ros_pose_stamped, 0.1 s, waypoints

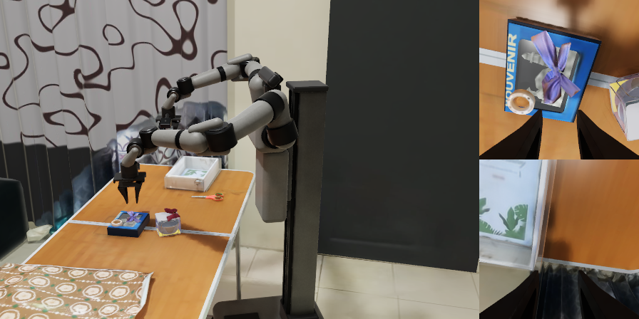R 387 -382 169, 0 1 -100, 99 -17 0, 34. L 537 101 106, -1 0 -100, -99 11 1, 30. Base. Camera 439 1741 838, -16 -93 -34, -99 17 0
right_pose: {position: {x: 0.3874, y: -0.3824, z: 0.1694}, orientation: {x: -0.763, y: -0.646, z: -0.001, w: 0.003}}
right_gripper: {position: 0.0344}
left_pose: {position: {x: 0.5369, y: 0.1013, z: 0.1056}, orientation: {x: 0.669, y: -0.744, z: -0.003, w: 0.005}}
left_gripper: {position: 0.0297}
base: {forward: 0.0000, left: 0.0000, turn_left: 0.000}

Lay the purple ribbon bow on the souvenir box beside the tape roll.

right_pose: {position: {x: 0.3873, y: -0.3824, z: 0.1690}, orientation: {x: -0.762, y: -0.648, z: -0.002, w: 0.003}}
right_gripper: {position: 0.0339}
left_pose: {position: {x: 0.5332, y: 0.1325, z: 0.1166}, orientation: {x: 0.674, y: -0.739, z: -0.004, w: 0.008}}
left_gripper: {position: 0.0309}
base: {forward: 0.0000, left: 0.0001, turn_left: 0.000}
